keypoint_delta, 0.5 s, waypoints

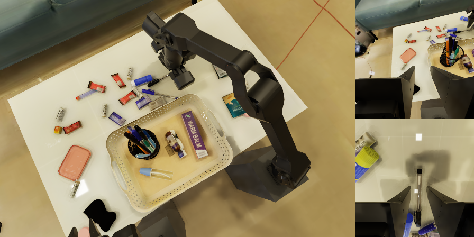R -21 629 346, -8 99 10, 52 12 -84, 27. L -170 385 -108, -40 70 59, 89 14 43, 26. Camera 651, 0 97 26, 100 0 0

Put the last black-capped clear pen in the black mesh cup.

R498509503519504473491497518 L500500500504501502496500498
